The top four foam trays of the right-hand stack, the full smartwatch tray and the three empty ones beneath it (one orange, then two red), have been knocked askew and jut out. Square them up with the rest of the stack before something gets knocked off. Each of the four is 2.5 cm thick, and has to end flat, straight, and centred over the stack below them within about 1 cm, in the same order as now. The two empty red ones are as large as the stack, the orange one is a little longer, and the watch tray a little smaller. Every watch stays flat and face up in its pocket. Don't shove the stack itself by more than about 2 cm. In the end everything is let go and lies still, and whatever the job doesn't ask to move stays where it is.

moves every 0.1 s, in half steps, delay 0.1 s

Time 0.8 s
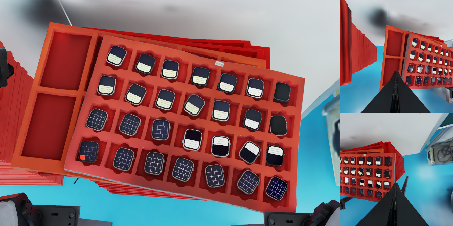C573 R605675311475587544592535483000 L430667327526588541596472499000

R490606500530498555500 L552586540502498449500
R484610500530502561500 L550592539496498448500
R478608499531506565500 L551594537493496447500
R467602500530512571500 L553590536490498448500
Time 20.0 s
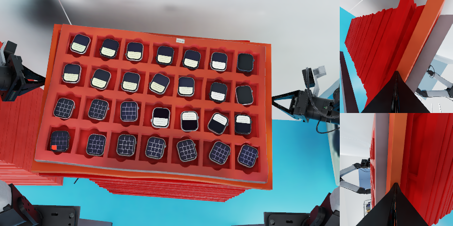C573 R571728334414537536540591503000 L426716342569569523558429540000

R517508531494502509500 L463500509495472503500
R498532543487494511500 L484528517488476505500
R489550545479492518500 L493548519484478508500
R479554542473490518500 L497562520482478508500
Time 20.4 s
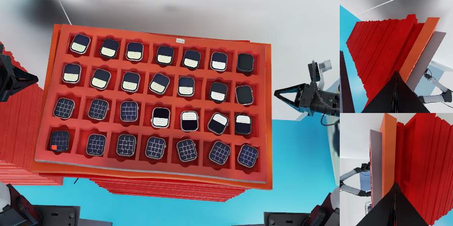C573 R575733341414537535539592499000 L421717345564571529555431548000

R472548538470490520500 L496568517481476510500
R459530525475488517500 L496556516485478509500
R453516513482488514500 L497542512490482508500
R458504502486490513500 L498528508493486504500
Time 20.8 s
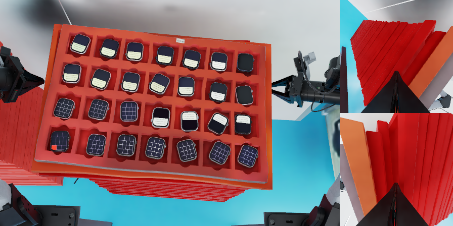C573 R571741347411536526536593493000 L422725346560575527553437557000

R467498500491492512500 L499522504495490503500
R482494500493498511500 L498514501496492501500
R490490500496500509500 L499512498498492501500
R494488499496502507500 L499508498498494501500
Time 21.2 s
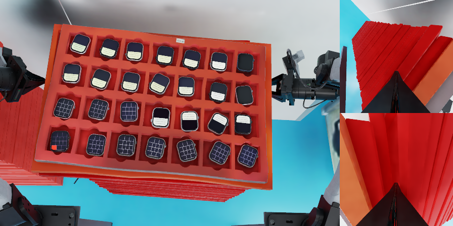C573 R566743348409536520535593491000 L422727347558577527553439560000

R496490499498502508500 L499506498
R496490499498502508500 L500504498
R496490499498500508500 L500504498
R497490497499500506500 L500504498
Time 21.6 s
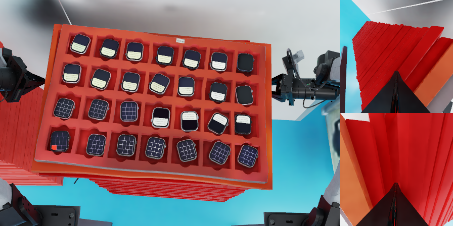C573 R566742348408535521533594490000 L422728347557577528552440560000

R499494498
hold
hold
hold
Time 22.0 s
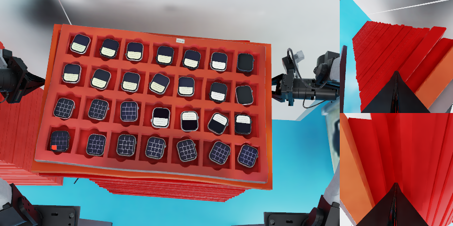C573 R566741347408533520531594488000 L421728347557577528551440561000

hold
hold
hold
hold
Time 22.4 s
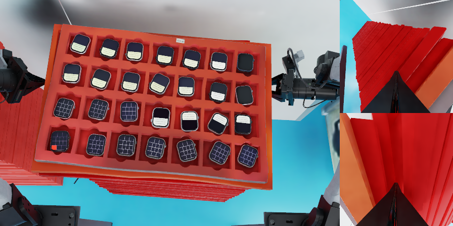C573 R566741348408533520531594490000 L422728347557577528551440561000

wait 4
R496500499 L504502499500502502500
R492498500500498500500 L510504500499506506500
R484498498500496502500 L521504499499508504500
R476498496 L527502498500510502500
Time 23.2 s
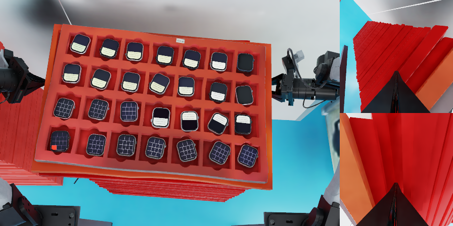C573 R565741348408533520531594490000 L423729347556578526554441561000

R465492491496492507500 L542496488496510491500
R458486486495492511500 L562492476493512480500
R436472476490490522500 L599480458487516462500
R415458469488486532500 L636466443481520444500
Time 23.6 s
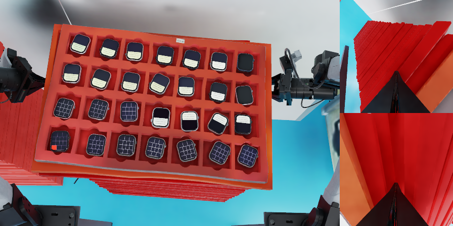C573 R564742348407533519531594490000 L424729347556579526554441560000

R399436467486486542500 L660446434478522429500
R385414466485484554500 L687426426476524414500
R393382474486488556500 L675408432476516404500
R399350483490488557500 L668390436479510392500
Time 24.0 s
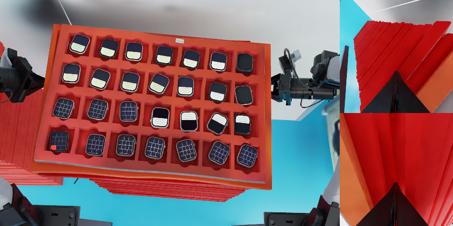C573 R564742347407532519531595491000 L424729347556579526554441560000

R405336485490490557500 L665378440479508384500
R410322490490492557500 L665366442481504376500
R421336493485498560500 L680368447486512379500
R434358494483502562500 L697368452490520380500
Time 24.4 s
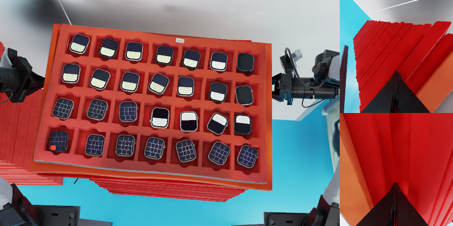C573 R564738347408533519532594491000 L424729347557578526554441560000

R443374496480504563500 L710368459496526382500
R452378501480508563500 L721368466500532385500
R460382505481510561500 L729370472503538387500
R465388508483514562500 L736374478508542391500
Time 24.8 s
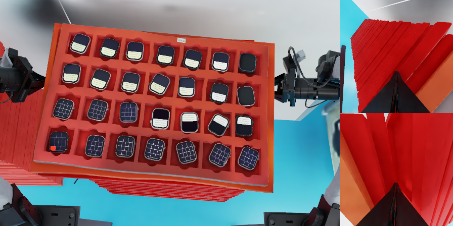C573 R566737346407532519530594485000 L426727347560576526552438559000

R458388510485510560500 L728378476505542394500
R446390509488508559500 L717382473504540398500
R434390509490504559500 L703386470502536402500
R427390505490502557500 L693390467499534403500
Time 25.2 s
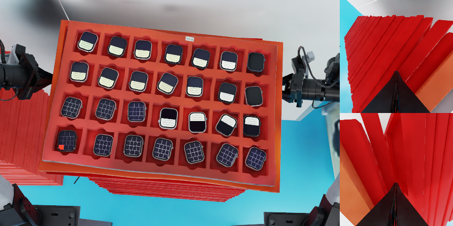C573 R571737346408532523528594482000 L431726349564573526552435555000

R423390504490500557500 L690390464499534403500
R423390504490500557500 L690390464499534403500
R423390504490500557500 L690392464499534403500
R423390504490500557500 L690390464499534403500
R429388505490502557500 L698392473504538406500
R435388507490504559500 L707392481512542408500
R441392506488506559500 L715390489518548410500
R447394506485508560500 L724392495523552413500
R450396504483508560500 L730392501529556415500
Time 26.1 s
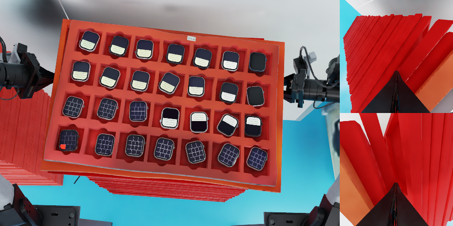C573 R572737346408532525527594481000 L432726349564572526553434554000

R448398502481510561500 L729394505533558417500
R444400501479508561500 L729394505536560420500
R437402497478508563500 L723394499534560422500
R500500500500500500500 L500500500500500500500
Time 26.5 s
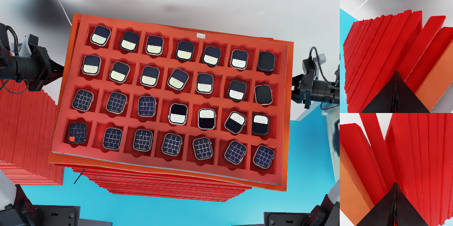C573 R576737347409530528524594478000 L436726353563573527559433546000

R500500500500500500500 L500500500500500500500
R489490501 L498498493
R484468506501500513500 L501496494
R485458509500502516500 L499496496
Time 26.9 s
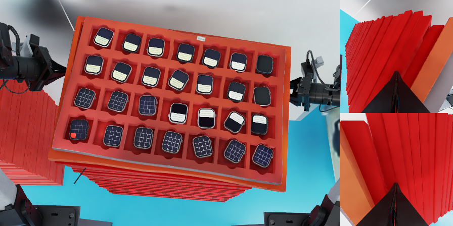C573 R577742346411536527531593478000 L437726354562573527560433544000

R485454509498502516500 L501496496
R485454509498502518500 L501496496
R484454508498504518500 L501496496
R485456509498504518500 L501496496
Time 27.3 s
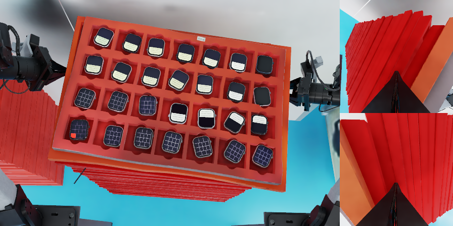C573 R577742346410536526531593479000 L437726354562573527560433544000

R485456509498504516500 L501496496
R485458509500504516500 L502496499
R485458509500504516500 L502496500
R486458507500504516500 L501496502
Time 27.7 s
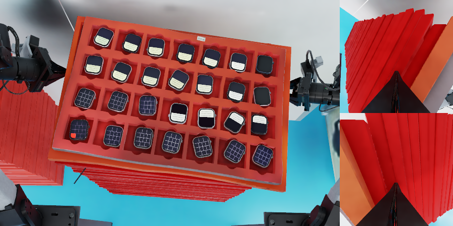C573 R577742346410536526531593478000 L437726353563573526559433545000

R486458507500504516500 L501496502
R489476501498502508500 L495496503502500499500
R493494496496500501500 L486496505505498497500
R500512492495498495500 L483494504508498494500
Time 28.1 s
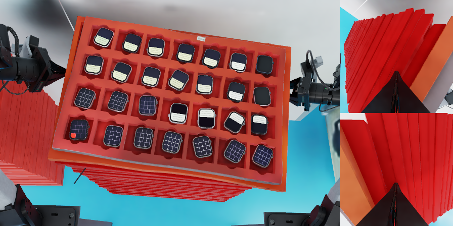C573 R577742346410536526531593478000 L437726353564572526558432545000

R506528485493498488500 L478494505512500493500
R520528486493502488500 L483492502519504490500
R532524487494508490500 L490492498524510487500
R544522488494512492500 L497492495526512486500
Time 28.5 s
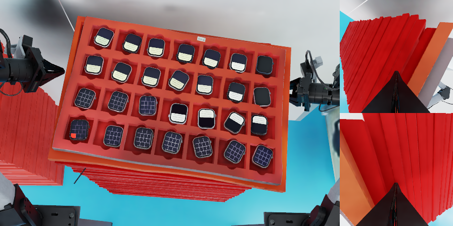C573 R577743346411537526532592477000 L434724353569566530553426541000

R550520488495514495500 L499492496528512486500
R548522491498510491500 L500498498521508491500
R537528493499506485500 L500504500514506495500
R526532494502500482500 L500508502508502500500
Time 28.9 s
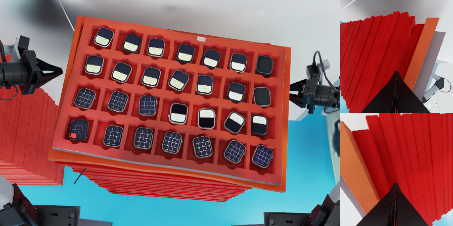C573 R581741345411534530525592472000 L434721352574559532550420533000

R524534496502500482500 L498512501506502501500
R524534496503498480500 L497514503
R522534495503498480500 L498514501
R520534495503498480500 L496512501
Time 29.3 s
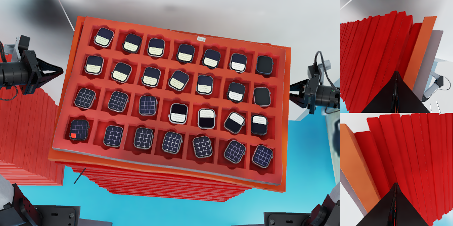C573 R581741345411534530525592471000 L435722352575558533549419531000

R519532497502498482500 L496508501
R517526498501498486500 L498504501
R511518499500498490500
R504514499499498494500
